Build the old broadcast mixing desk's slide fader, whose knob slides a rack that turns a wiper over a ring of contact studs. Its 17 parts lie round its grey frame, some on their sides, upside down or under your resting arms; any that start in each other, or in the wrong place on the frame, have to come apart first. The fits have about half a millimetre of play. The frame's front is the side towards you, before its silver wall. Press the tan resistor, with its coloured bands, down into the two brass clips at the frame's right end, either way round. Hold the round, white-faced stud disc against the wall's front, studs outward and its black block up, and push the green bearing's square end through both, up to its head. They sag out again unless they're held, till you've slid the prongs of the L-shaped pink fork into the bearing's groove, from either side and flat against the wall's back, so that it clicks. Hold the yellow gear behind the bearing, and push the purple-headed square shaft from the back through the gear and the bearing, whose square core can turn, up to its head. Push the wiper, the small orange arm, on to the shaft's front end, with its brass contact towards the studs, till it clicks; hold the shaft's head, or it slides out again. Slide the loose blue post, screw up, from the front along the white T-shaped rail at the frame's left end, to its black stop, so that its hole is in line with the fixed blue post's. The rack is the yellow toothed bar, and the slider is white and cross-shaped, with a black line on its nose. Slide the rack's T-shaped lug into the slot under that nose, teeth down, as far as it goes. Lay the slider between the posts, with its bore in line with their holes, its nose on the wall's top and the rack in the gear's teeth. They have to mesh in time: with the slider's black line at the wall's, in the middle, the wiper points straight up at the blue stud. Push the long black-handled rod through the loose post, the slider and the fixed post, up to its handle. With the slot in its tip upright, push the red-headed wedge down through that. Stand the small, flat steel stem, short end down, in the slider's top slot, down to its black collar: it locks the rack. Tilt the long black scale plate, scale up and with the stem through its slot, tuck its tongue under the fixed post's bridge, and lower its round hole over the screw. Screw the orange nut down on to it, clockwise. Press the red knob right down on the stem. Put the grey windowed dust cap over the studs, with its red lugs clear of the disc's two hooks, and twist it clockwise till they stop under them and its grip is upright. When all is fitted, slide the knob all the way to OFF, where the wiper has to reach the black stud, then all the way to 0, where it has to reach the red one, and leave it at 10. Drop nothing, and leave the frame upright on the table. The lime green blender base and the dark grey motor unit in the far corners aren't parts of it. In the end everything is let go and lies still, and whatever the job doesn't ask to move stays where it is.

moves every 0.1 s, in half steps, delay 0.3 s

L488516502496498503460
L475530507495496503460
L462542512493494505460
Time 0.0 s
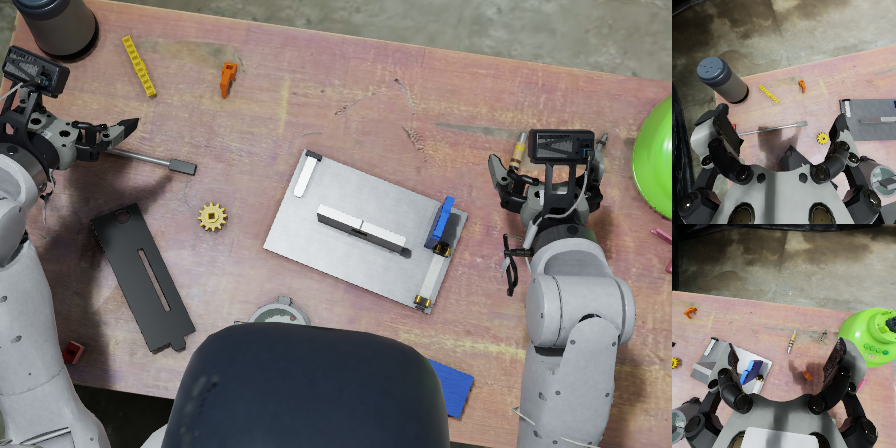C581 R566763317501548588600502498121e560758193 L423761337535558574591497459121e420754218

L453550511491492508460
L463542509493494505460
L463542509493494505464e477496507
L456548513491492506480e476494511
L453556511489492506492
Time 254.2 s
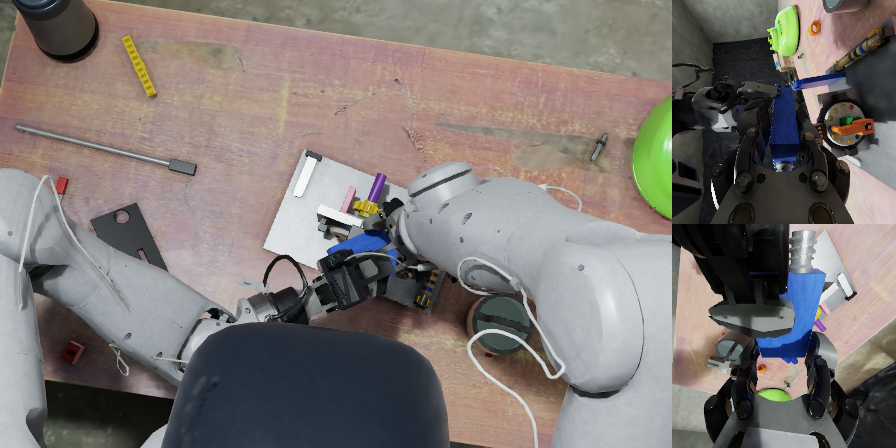C581 R519782290471596496460492591068e553648259 L518780280589523540476597498029e414708282

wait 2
R504488499
R508474498
R510462500
R509458502
R507464503
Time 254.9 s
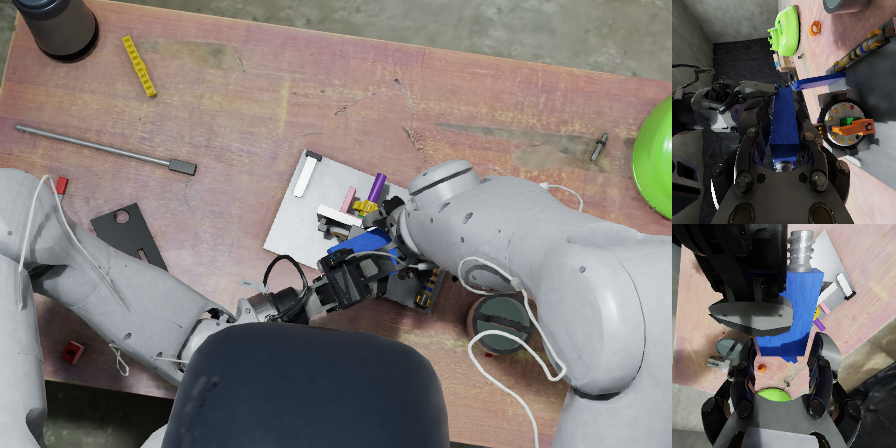C581 R520780290471596496460492591075e554646258 L518780280589523540476597498029e414707282

R505474503
R502486500e515492493
R500494498e514498497
hold
hold
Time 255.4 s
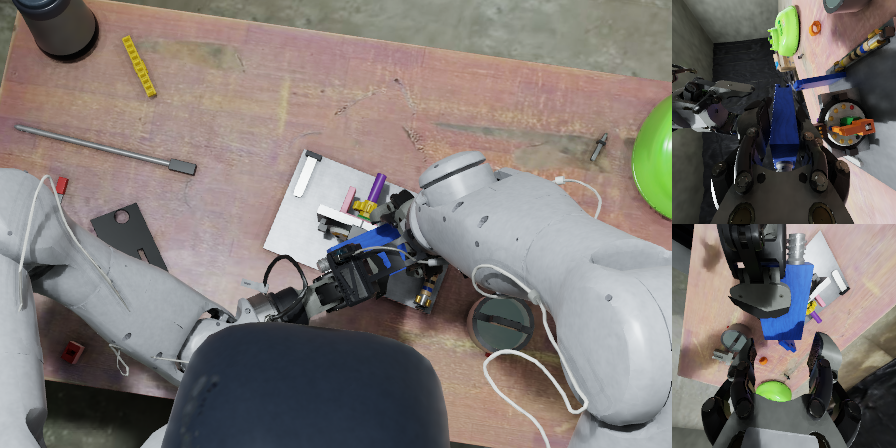C581 R522773290471596496460491591075e555642254 L518780280589523540476597498029e414707282

hold
hold
R517504495502494500460 L495496505494492499490
R535508491502486498460 L490492510485484499490
R555516487501482496468 L488488511479478498490
R564522485503478495487 L486488511477476498490
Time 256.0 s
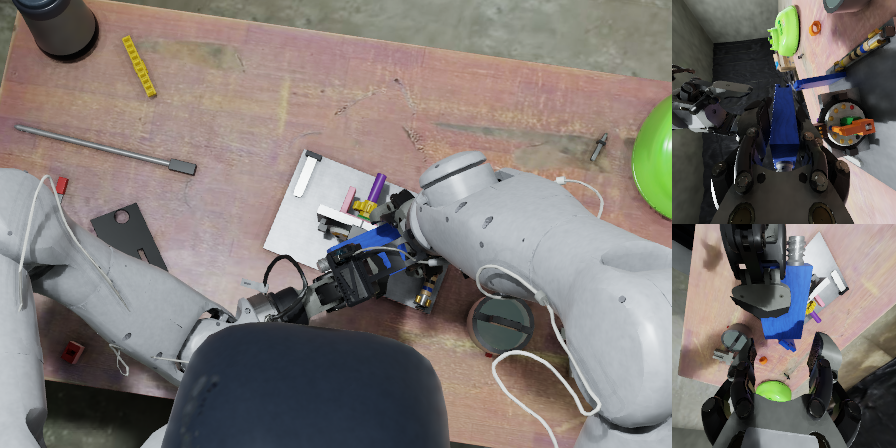C581 R522773290471596496457491590061e558641254 L518780281588523542476597496029e414707282

R546518485502486498500 L491490504483484497490
R544524485500486498500e533514504 L495492503485486499490
R554532485502480498500e536520507 L491494506484482499490
R562538482502482498500 L491490504483482497490
R561538480499480496500 L489492504484482499490
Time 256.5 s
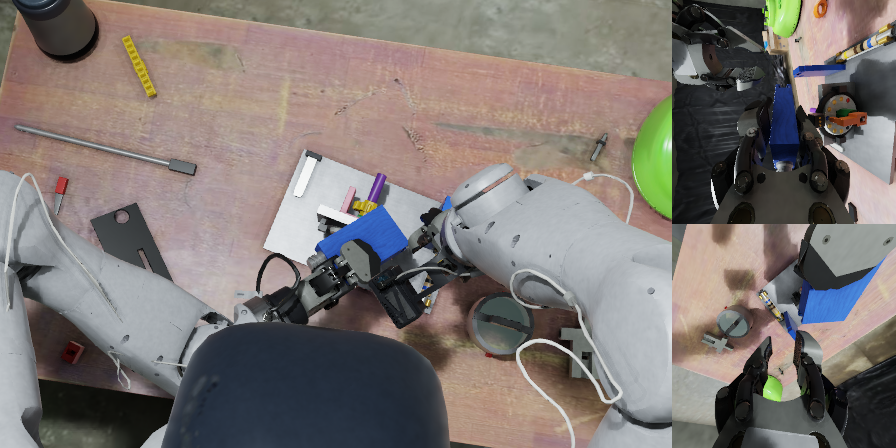C581 R535777287476597494441490580030e563643254 L515777285579530553480595476029e411707281

R561538480499478496500 L491492506484482499490
R562540484501480496500 L491490506481482498490e484508493
R538524488502490498500 L496494501489490498490e486508493
R538524486502488498500e521516504 L494496501490488500490
R552532486501480496500e525524505 L491498504485484499490
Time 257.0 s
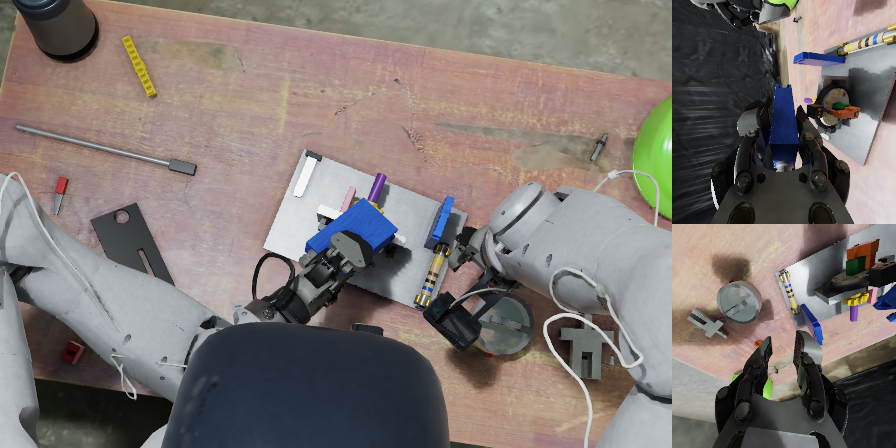C581 R550787284481598492425491566030e569648256 L512775288570538561487590459029e409707281

R564540481501482496500 L493492504483484497490
R539526490502490498500 L494496501490490500490
R540526488499488496500 L496496503489490498490
R551532488501480496500 L491500506484484499490
R564540481501480496500 L491496506484482499490
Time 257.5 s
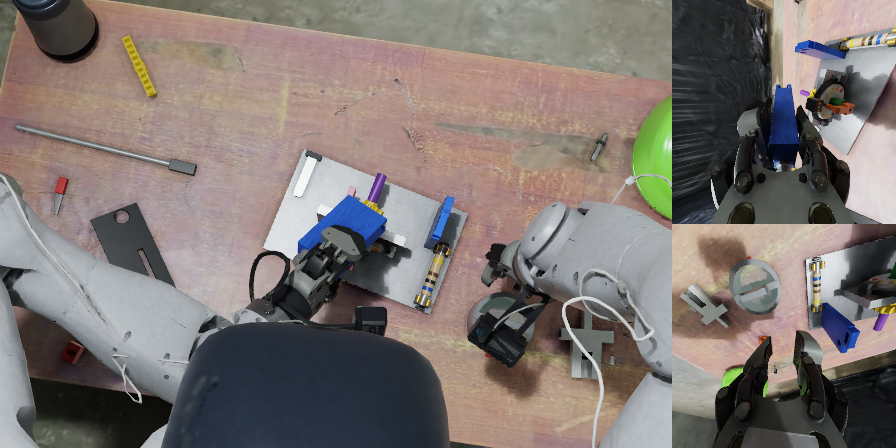C581 R560793281484598491417492555030e573652258 L509774289563543565492586450029e407708280

R540526488502488498500 L496496501489490498490
R542526488501488496500 L496500501489490498490
R553532488503480495500 L491504504485484499490
R566540481501480494500 L491502506483482497490e492516489
R542526486499490496500 L498500500489490498490e492516489
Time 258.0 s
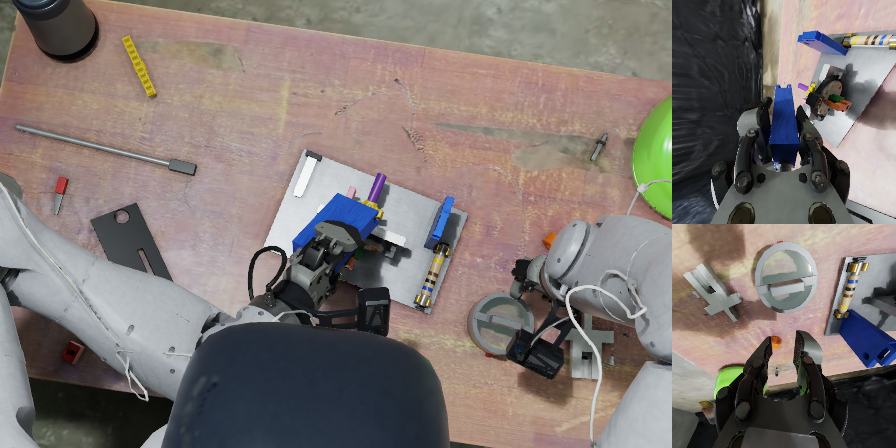C581 R571800278489599491408493540030e575658260 L507774292554551567500579439029e406709279

R540526488502488498500e517524503 L494504501488488500490
R553532488504480497500 L490506502484484499490
R564538481501482494500 L493504505483482497490
R560538482501480494500 L489506508479478498490
R558538483501480496500 L488508511477474498490
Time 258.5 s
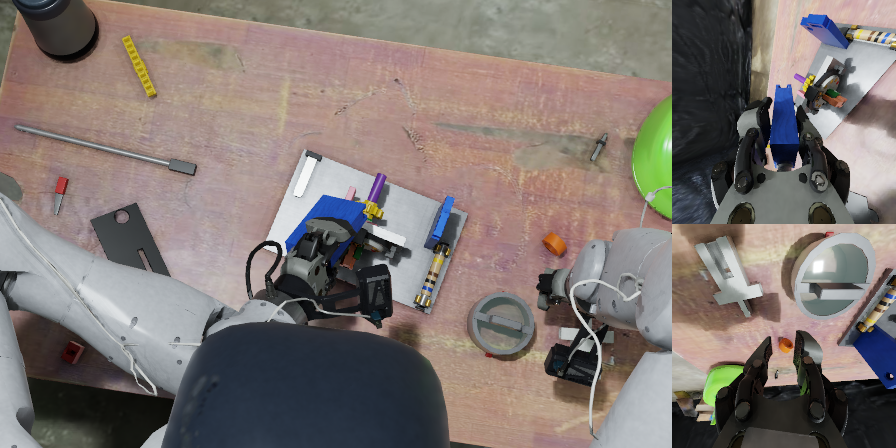C581 R583808275493599492403495523030e577665262 L504775294545559567511571430029e406711278

R548528484501486496500 L488508511475472497490
R535520489500490498500 L488508511475472497490e498518490
R517510495 L486508513475472497490
R509504496 L484510511475472497490
L484508513475472497490
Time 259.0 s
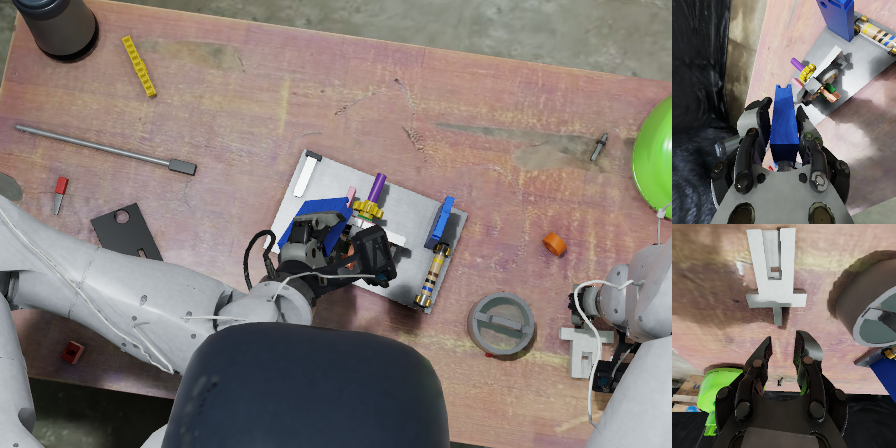C581 R594816272498600492400498508030e580673263 L500777297530572562529555422029e406713277

L484508513475472497490
L484508513475472499490
L486510511475472499490
L488510513477472496490
L486512511475472497490e505492507
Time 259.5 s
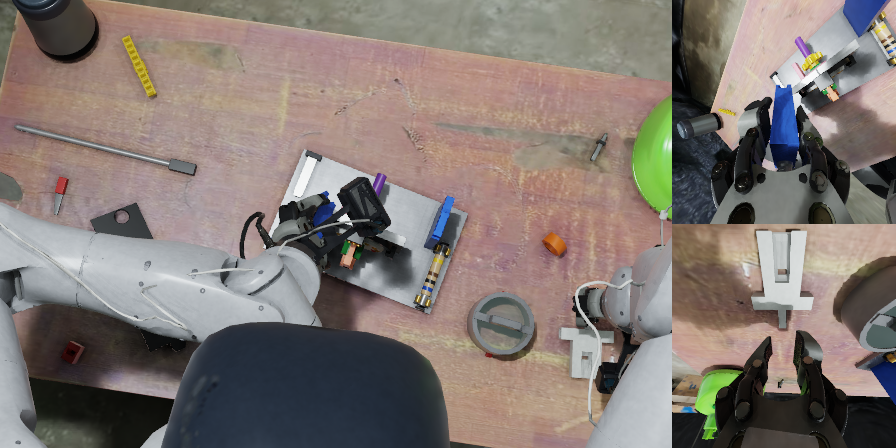C581 R595816271498600492400498507030e580674263 L494780300516585550551536422029e406715276

L486514511475472497490e506488509
L487508519477472498490
L487516515477472498490
L486524513477472498490
L485540509473472499490e508504500
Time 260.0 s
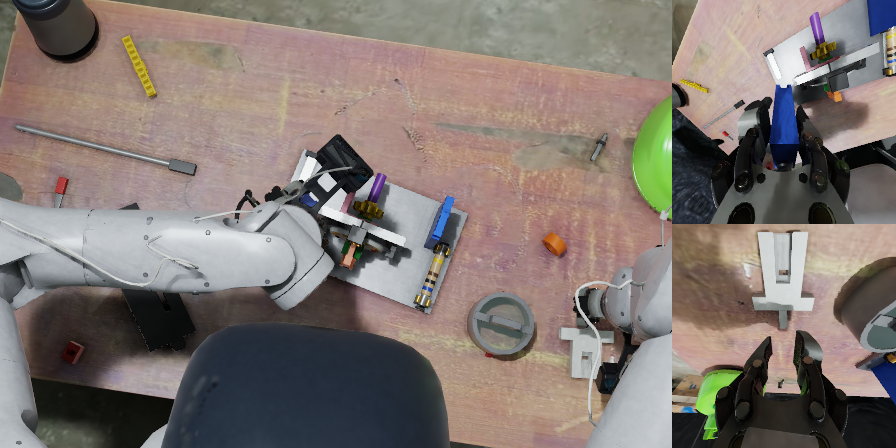C581 R595816271498600492400498508030e580674263 L490783303508594534569519430029e407715276

L488548511475472497490e508504500
L486558513479476498490
L487562507482480500490
L492554502484484499490
L496542501487488498490
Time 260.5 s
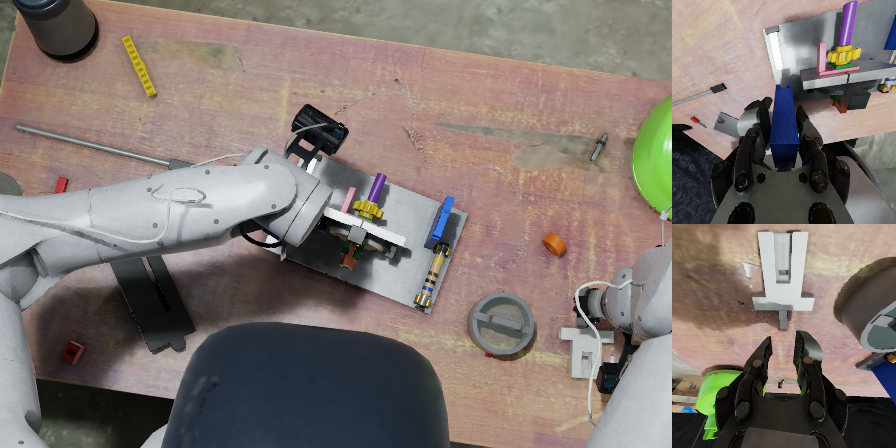C581 R595816271498600492400498508030e580674263 L486792307503599515585505448029e409717276

L498536502489490498490
L500532500491492498490e511500504
L502524500494494499490e509496506
L498518502496496501490
L502514502
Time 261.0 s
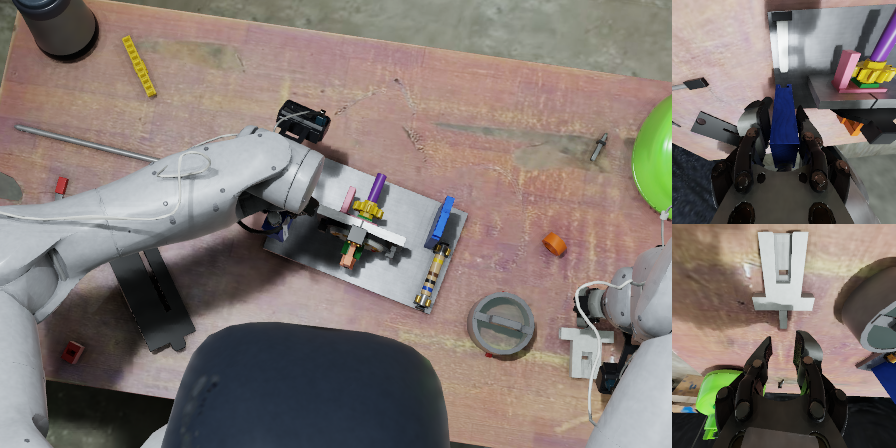C581 R595816271498600492400498508030e580674263 L484805308503600502592498460029e412722274

L504514499
L506514499
L506514499
L506514499e507496505
L505508497e505494505
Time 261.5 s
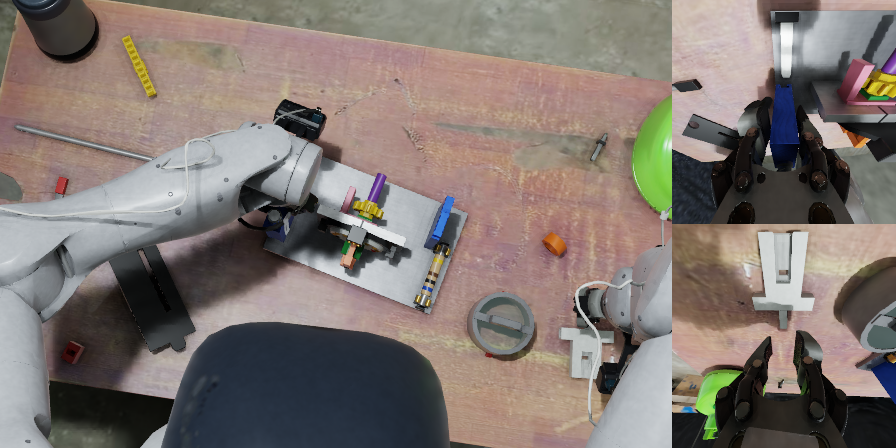C581 R595816271498600492400498508030e580674263 L483809310502600501592498462029e414722275

hold
hold
hold
hold
hold
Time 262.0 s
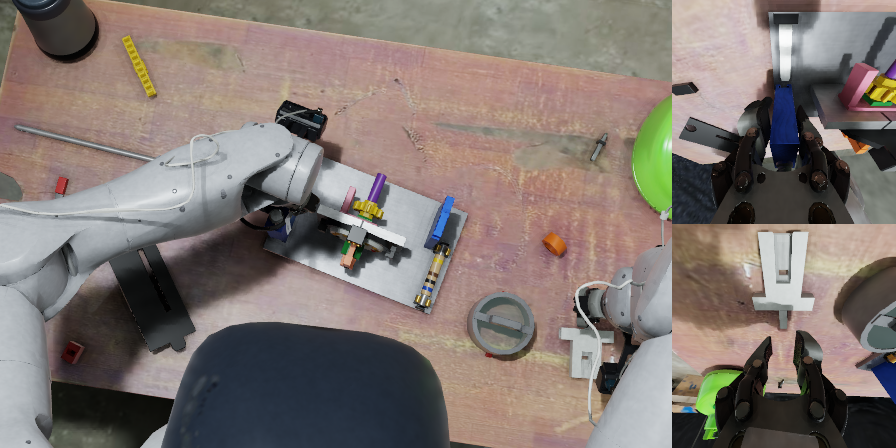C581 R595816271498600492400498508030e580674263 L483810310503600501592498462029e415722275

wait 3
L502504502
L503508505
L501508504
L500504500
L500502500
L501502504
L501502506
L504502507
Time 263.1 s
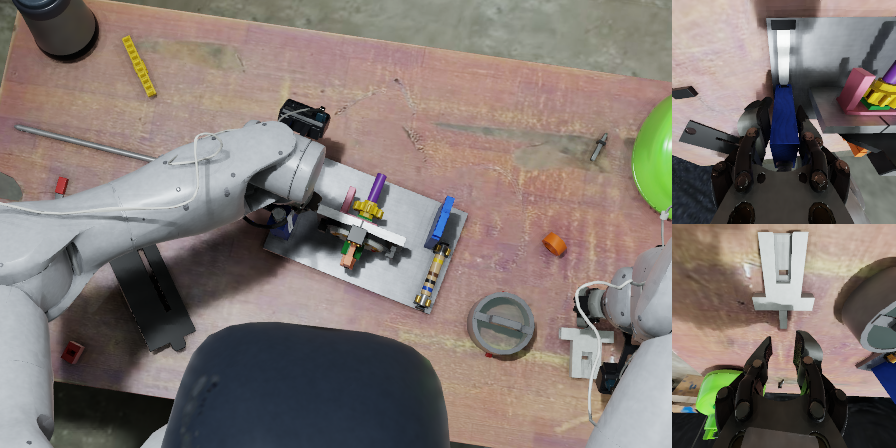C581 R595816271498600492400498508030e580674263 L484811311503600501592498462029e416722275

L502502508
L502502508
L502502510
L502502510e508490509
L502502510e508490509
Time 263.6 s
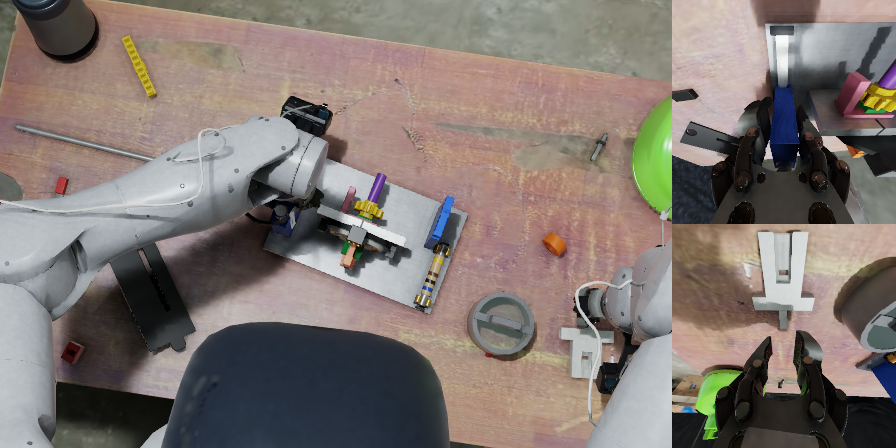C581 R595816271498600492400498508030e580674263 L485811312503600500592497461029e417722276

L503502514
L502502512
L500502508
L499502506
L499502506
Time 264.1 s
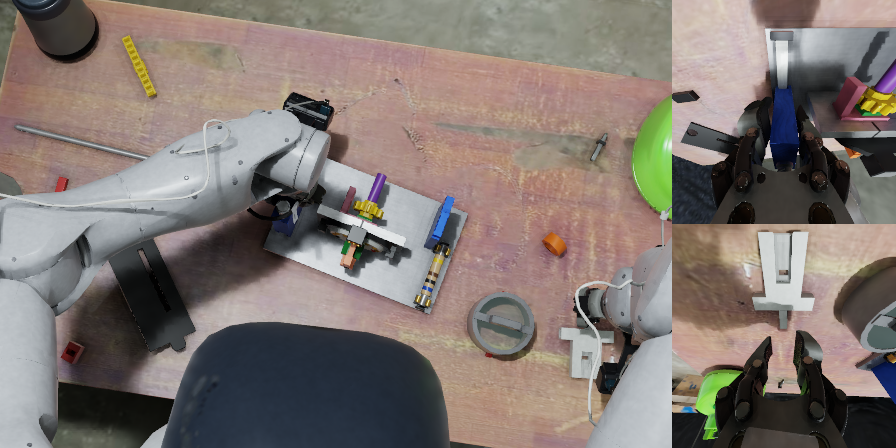C581 R595816271498600492400498508030e580674263 L486811313503600499592497462029e419720277

L499502506
L499502506
L499502506
L499502506
L499502506
L499502506
L499502506
L499502506
L499502506
L499502506
L497502505
L497502505
L498500502
L500500498
L500502498
hold
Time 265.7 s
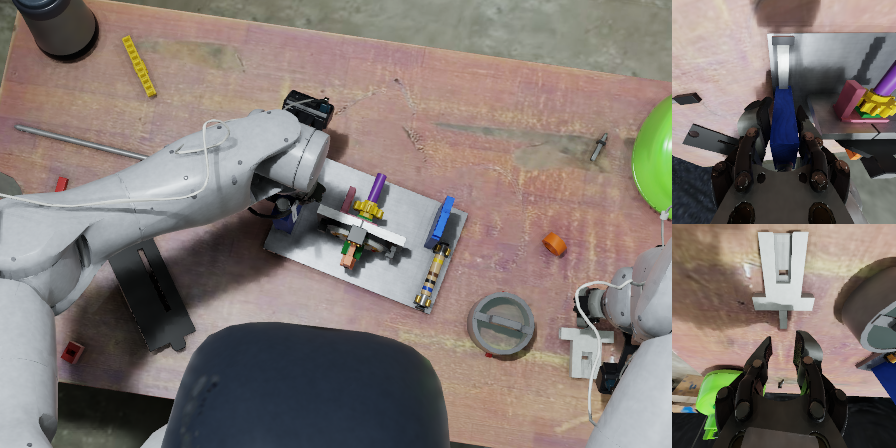C581 R595816271498600492400498508030e580674263 L486811314503600501592497462029e419720277

L500504498
L498504498
L498504498
L496502499
hold
L498502500
L500502502
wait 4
L501502504
L502502508
L502502510
L504502511
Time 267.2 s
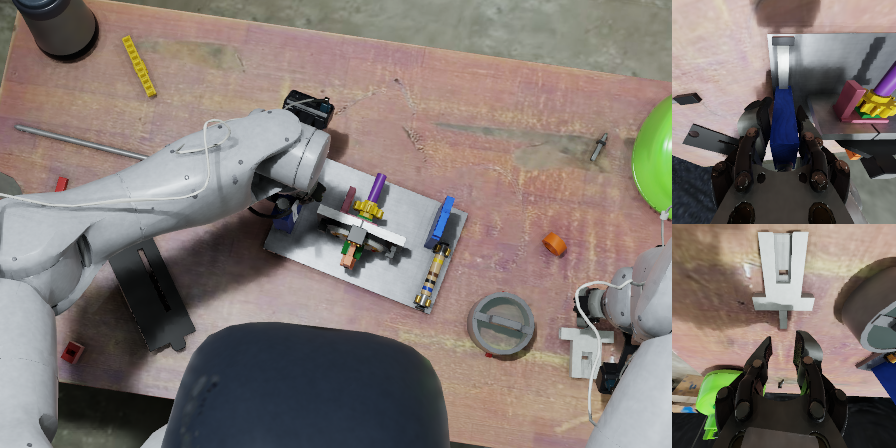C581 R595816271498600492400498508030e580674263 L486811314503600500592497462029e419720277

L504502509504500499490
L502502510
L502502508
L502502508
L502502510
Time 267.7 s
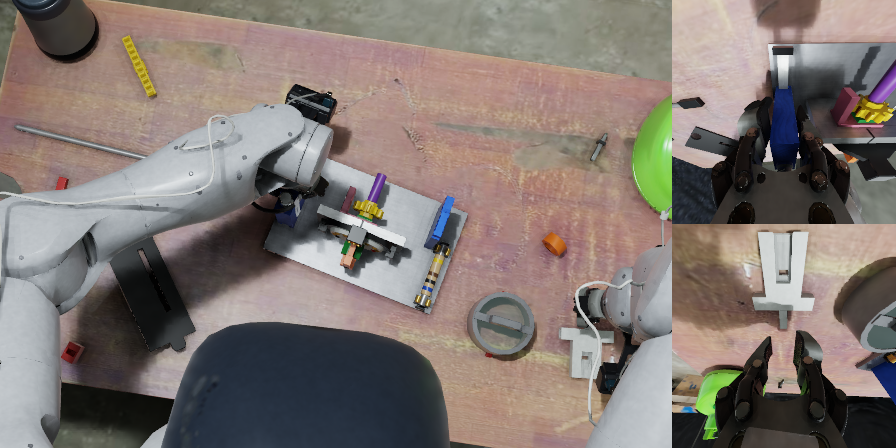C581 R595816271498600492400498508030e580674263 L487811316503600502592498461029e421720277

L502502510
L502502510
L502502510
L501502506
L501502506
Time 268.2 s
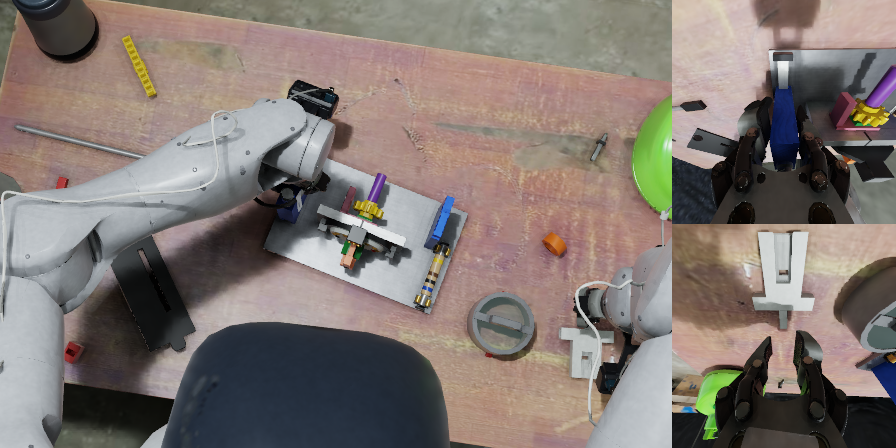C581 R595816271498600492400498508030e580674263 L487811318503600501592497461029e422720278

L501502506
L501502506
L501502504
L501502504
L501500506
L501500506
L501502504
L501502504
L501502504
L501500506
L501500506
L501500504
L499500504
L501500504
L501500504
L501500504
L503502504
L501502504
L501502504
L501502504
L499502504
L499500504
L499500506
L501500506
L502502508
L502502508
L501502506
L501500506
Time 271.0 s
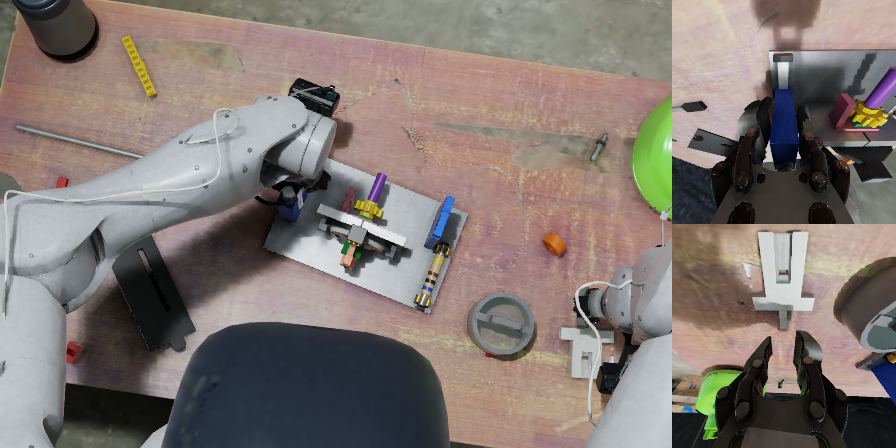C581 R595816271498600492400498508030e580674263 L488811318503600501592497461029e423720278

L501500506
L501502506
L501502506
L501502506
L501500506
L501500504
L501502504
L501502504
L501500506
L501500506
L499500504
L499498504
L501498504
L503500504
L503502504
L502504502
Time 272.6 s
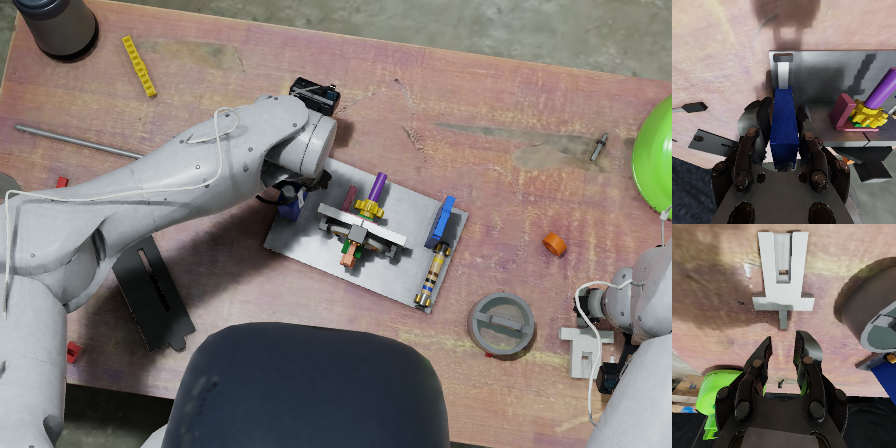C581 R595816271498600492400498508030e580674263 L488811318503600501592497461029e423720278

L501504504
L499504504
L497502505
L497500505
L499500506
L501502506
L501502506
L501502506
L501502506
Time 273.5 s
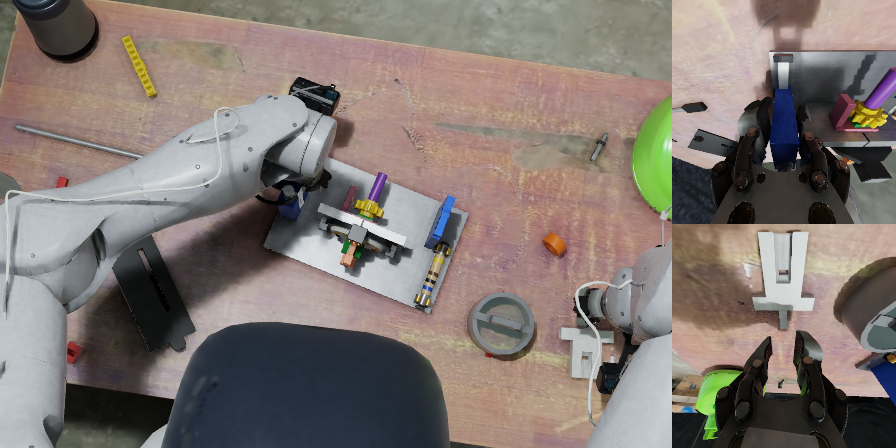C581 R595816271498600492400498508030e580674263 L488811319503600501592497461029e423720278

L501502506
L501500506
L501500504
L501502504
L501502504
L501500506
L501500506
L501502504
L501502504
L501500504
L501500504504500499490
L500500502
L497500496504500499490
L496502493
L497502496
L500500500
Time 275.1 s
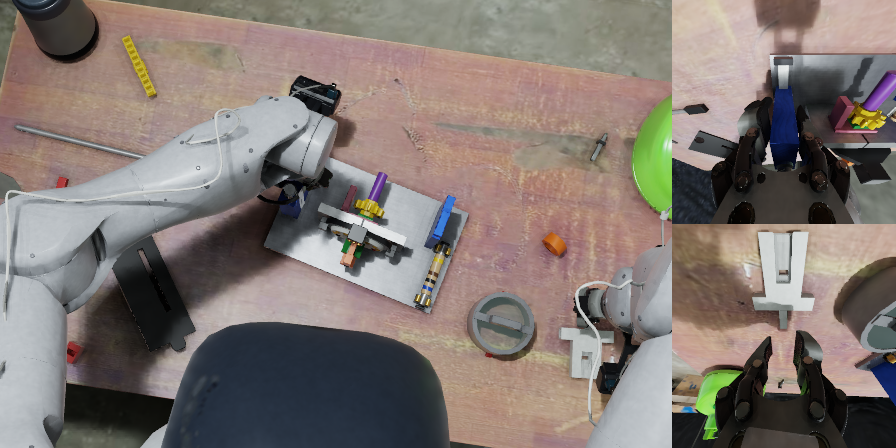C581 R595816271498600492400498508030e580674263 L488811319504600504592498461029e423720278

L500500502
L501500506
L502500508
L504500509
L504500509
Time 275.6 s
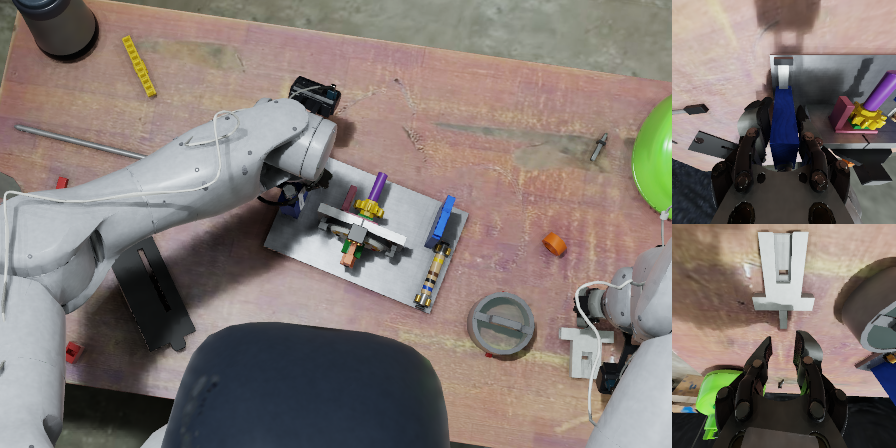C581 R595816271498600492400498508030e580674263 L488811319504600504592498461029e423720278

L504500507
L502500508
L504500507
L504500507
L504500507
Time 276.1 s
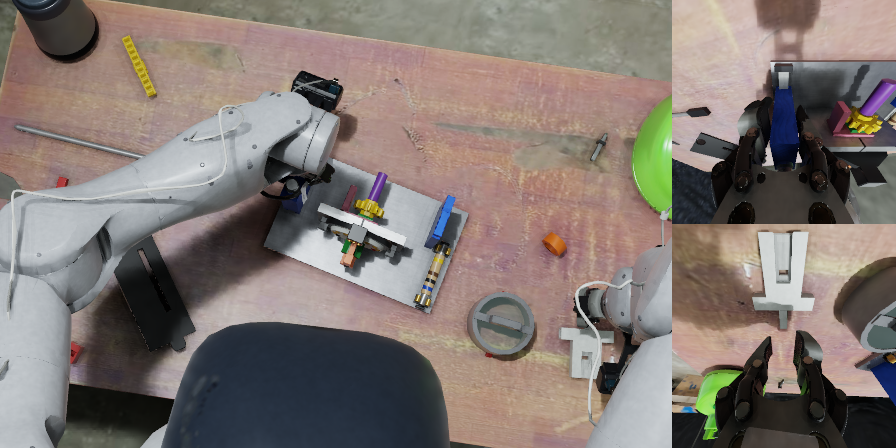C581 R595816271498600492400498508030e580674263 L489811322504600504592498461029e425719278

L501500506
hold
hold
hold
L501500504
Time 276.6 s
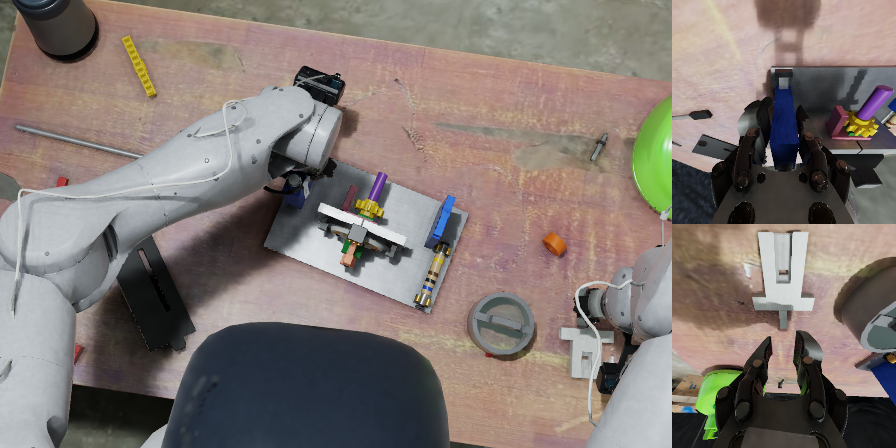C581 R595816271498600492400498508030e580674263 L490811323504600504592498461029e427719278

L504500507
L504500509
L504500509
L504500509
L504500509
L504500509
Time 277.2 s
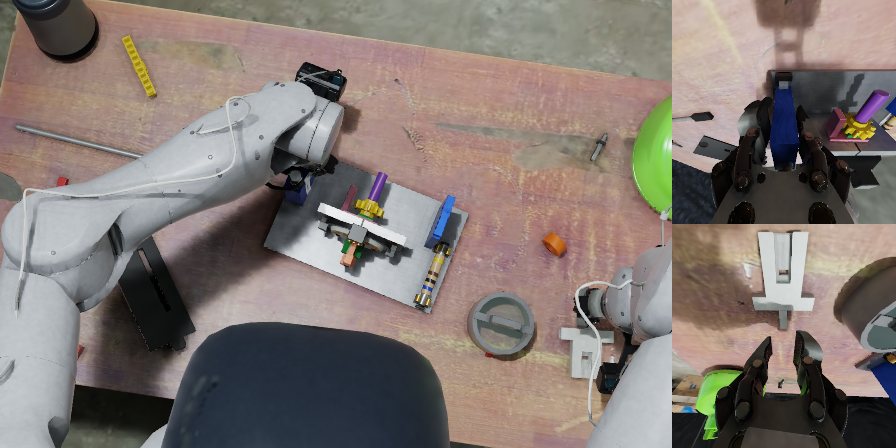C581 R595816271498600492400498508030e580674263 L490811325504600504592498461029e428719279

L504500509500502500490
L504500507
L504500507
L501500506
hold
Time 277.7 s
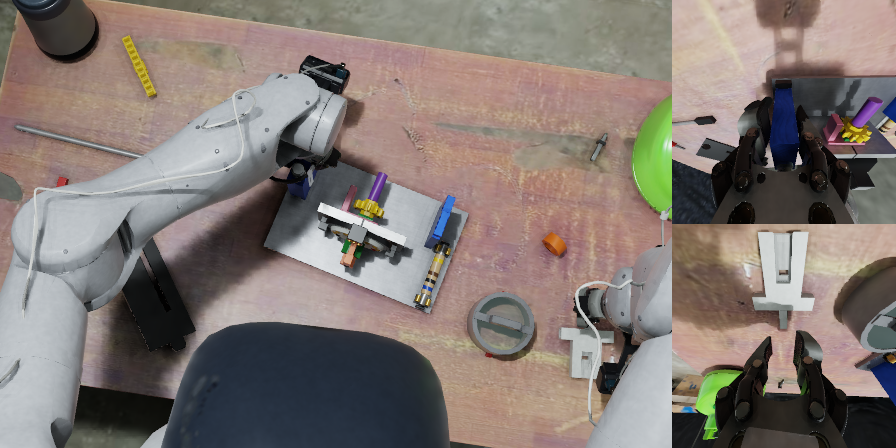C581 R595816271498600492400498508030e580674263 L491811327504600504592498461029e431719279

hold
hold
L500500502502500500514
L500500502502500500508
L500500500500500500506
hold
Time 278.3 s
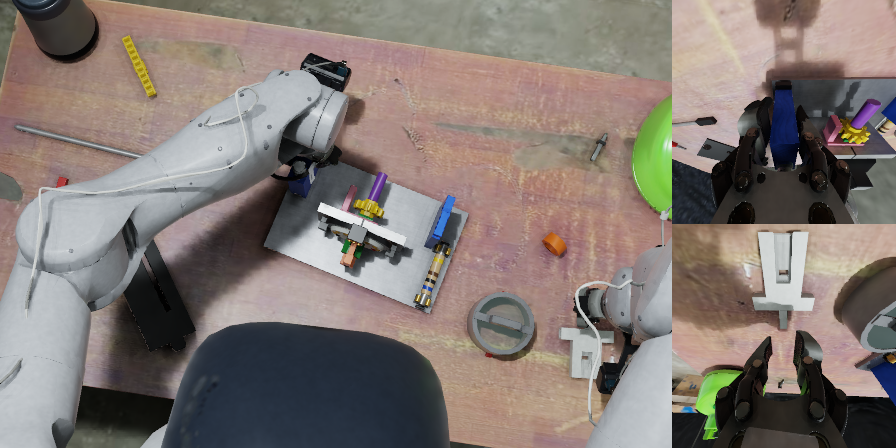C581 R595816271498600492400498508030e580674263 L492811328504600503592498460030e432718279

hold
hold
L498482498
L498464498
L498450502
L500448500
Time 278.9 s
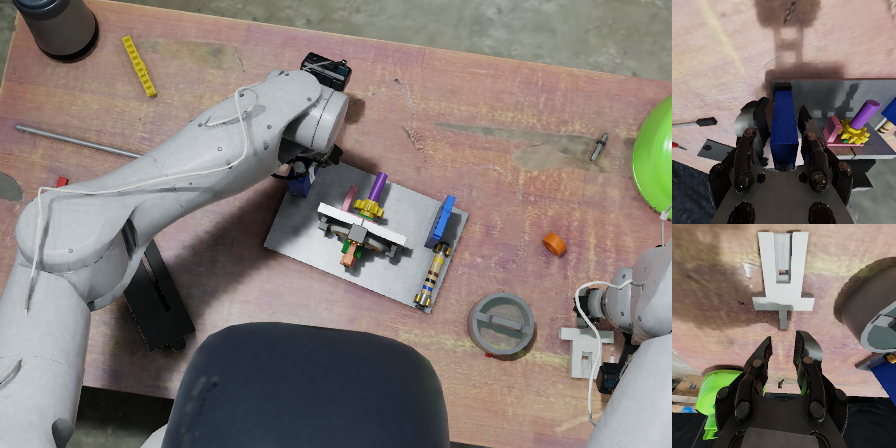C581 R595816271498600492400498508030e580674263 L492810328504600503592498460037e431717279

L500446500
L498446500
L498456502
L498464500
L498482498
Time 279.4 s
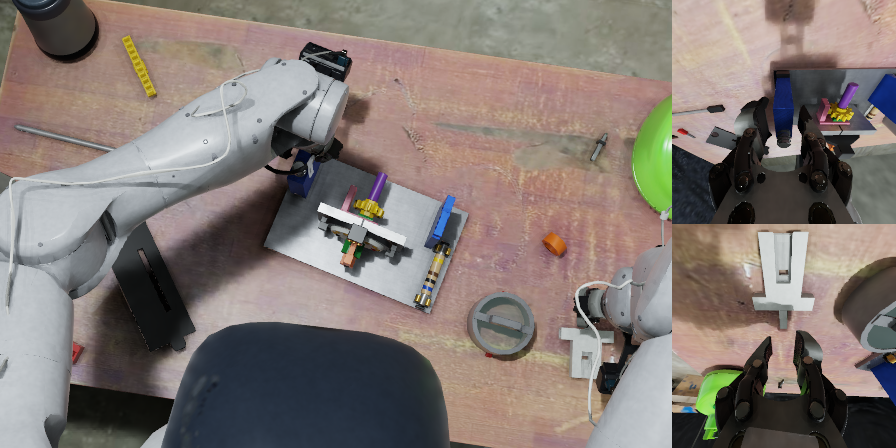C581 R595816271498600492400498508030e580674263 L491797327504600503592498460037e427713282

L498494500e495486505
Le497490505
L496500503
hold
hold
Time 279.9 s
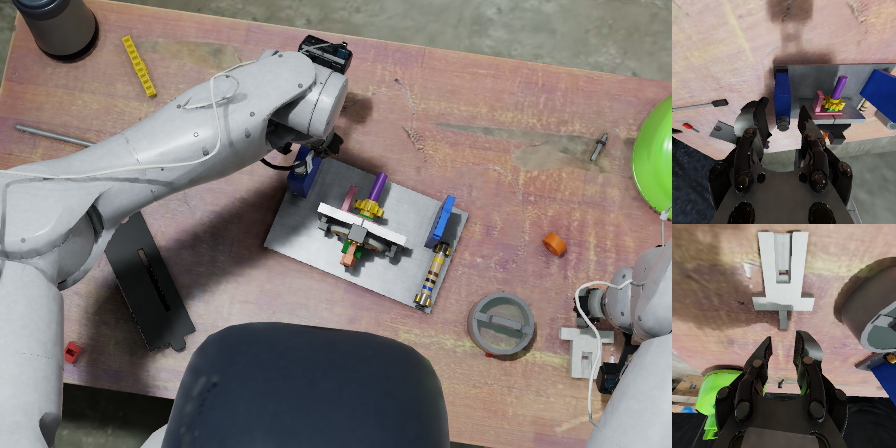C581 R595816271498600492400498508030e580675263 L492792327504600503592497460037e425710283

R500514500
R500528500502502500500
R500524498
R499520496
R500520500
R498520500
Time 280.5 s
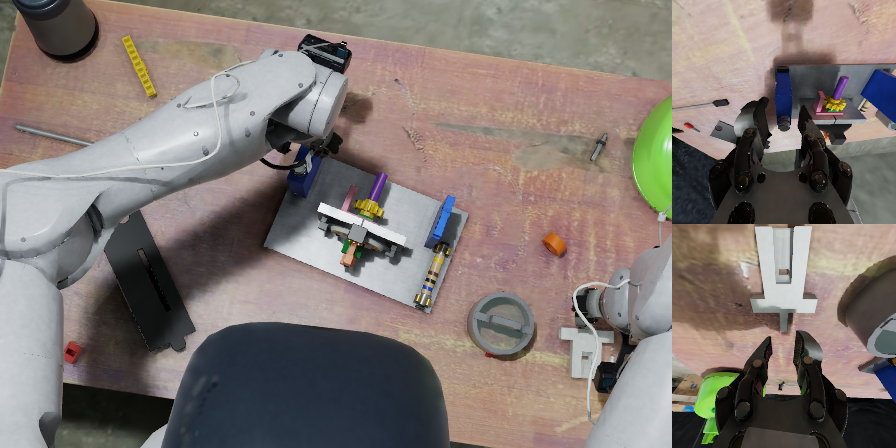C581 R596819272498600493400499508030e580677263 L491792327504600504592498460037e425709283

R500516500
R500512500
R500512498
R498514500
R500514500
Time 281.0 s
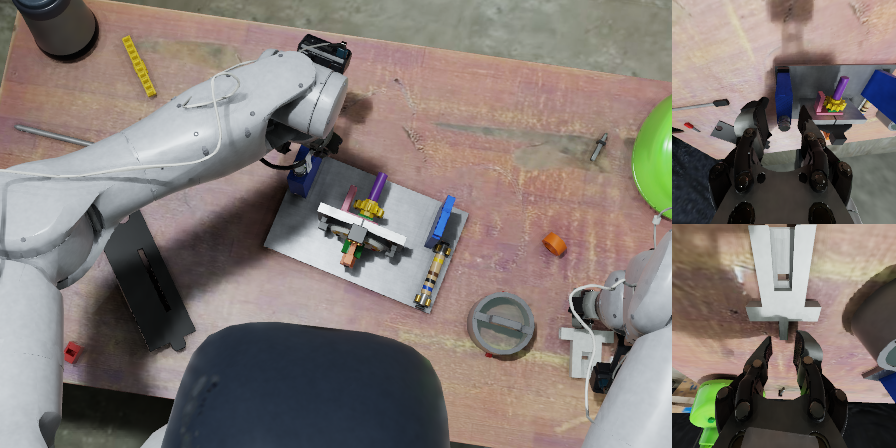C581 R596824271498600493400499508030e581681264 L491793327504600504592498460037e425709283

R500510500
R500504498
R498502500500500502471
R498500500500500502471
R500500500500500500484
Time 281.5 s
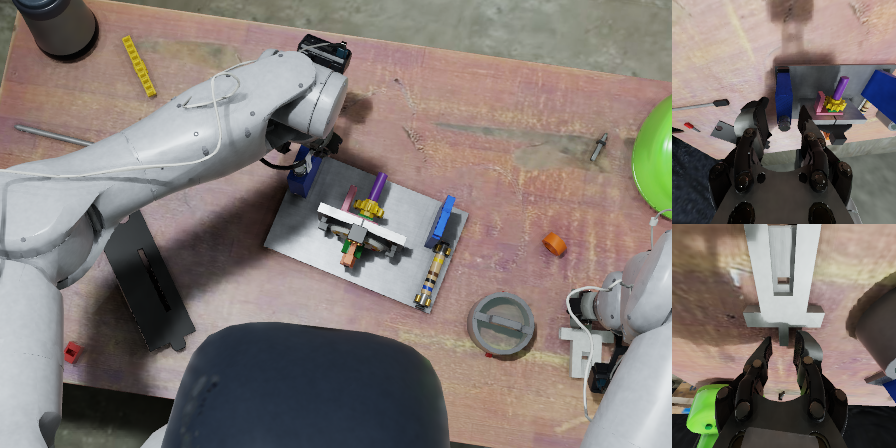C581 R596826271498600493400499508030e581683264 L491793328504600504592498460037e425709283

R500500500500500500489
R500500500500500500489
R500500500500500500489
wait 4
R500480500 L505494495510506500519
R498458500 L508488488520514500519
R487444515499506504490 L514484479525520501512
